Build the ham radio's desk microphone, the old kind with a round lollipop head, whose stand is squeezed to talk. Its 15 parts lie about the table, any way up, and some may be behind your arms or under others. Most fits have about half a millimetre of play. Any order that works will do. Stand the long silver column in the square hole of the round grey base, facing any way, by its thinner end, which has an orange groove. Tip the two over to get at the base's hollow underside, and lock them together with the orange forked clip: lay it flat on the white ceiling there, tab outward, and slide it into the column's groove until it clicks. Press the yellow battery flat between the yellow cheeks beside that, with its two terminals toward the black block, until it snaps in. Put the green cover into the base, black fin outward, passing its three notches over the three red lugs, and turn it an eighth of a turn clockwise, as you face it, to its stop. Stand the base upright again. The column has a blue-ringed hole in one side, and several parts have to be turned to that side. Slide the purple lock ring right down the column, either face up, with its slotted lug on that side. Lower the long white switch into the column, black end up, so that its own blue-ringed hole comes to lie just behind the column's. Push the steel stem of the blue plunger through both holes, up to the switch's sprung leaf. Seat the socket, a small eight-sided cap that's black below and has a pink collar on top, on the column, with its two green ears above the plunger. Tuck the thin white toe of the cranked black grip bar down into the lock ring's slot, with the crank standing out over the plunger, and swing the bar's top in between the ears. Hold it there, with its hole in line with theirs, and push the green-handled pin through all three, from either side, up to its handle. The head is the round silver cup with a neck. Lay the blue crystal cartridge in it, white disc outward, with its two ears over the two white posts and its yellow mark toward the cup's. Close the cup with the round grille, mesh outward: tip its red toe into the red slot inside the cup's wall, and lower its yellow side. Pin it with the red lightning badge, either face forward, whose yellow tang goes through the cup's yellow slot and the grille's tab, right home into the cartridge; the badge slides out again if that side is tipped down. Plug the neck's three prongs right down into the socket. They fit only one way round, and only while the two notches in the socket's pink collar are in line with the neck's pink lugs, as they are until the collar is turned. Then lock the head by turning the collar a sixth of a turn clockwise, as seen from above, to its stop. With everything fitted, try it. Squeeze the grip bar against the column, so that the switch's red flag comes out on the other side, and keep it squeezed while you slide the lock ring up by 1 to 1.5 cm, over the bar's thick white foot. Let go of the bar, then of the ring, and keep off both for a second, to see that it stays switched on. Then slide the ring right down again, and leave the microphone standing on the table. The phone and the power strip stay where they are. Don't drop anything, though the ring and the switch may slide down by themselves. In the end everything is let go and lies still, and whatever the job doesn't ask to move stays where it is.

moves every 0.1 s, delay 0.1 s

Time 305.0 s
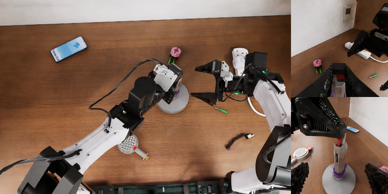C569 R540677333406526520521500598088 L528669337568524569571500430021

L499509499498500502490
L499509499
L499508499
L499507499
L500504499
L500503499
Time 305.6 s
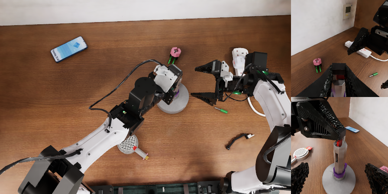C569 R540677333406526520521500598088 L528671337568525569571500430021

L499502500
hold
hold
hold
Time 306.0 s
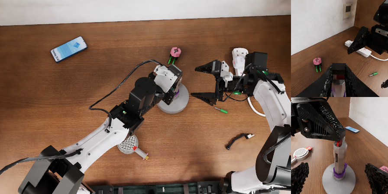C569 R540677333406526520521500598088 L528671336568526569571500430021

hold
hold
hold
hold
L500498501500500500514
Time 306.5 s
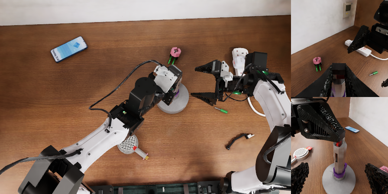C569 R540677333406526520521500598088 L528672336568526569571500430021

L499498502500500500514
L495487497503500498510
L490474492505500496500
L488470490506500495500
